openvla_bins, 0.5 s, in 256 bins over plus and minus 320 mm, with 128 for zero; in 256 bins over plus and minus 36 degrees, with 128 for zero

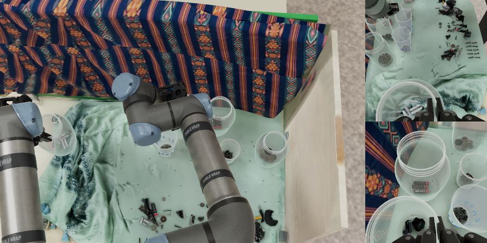R 10 -14 1409, 52 26 81, 14 92 -38, 6. L -359 43 1167, 52 36 77, -8 92 -38, 7. Camera 1459, 0 -38 -92

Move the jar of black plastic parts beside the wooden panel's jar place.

128 123 117 129 128 128 1 128 128 128 128 128 128 0
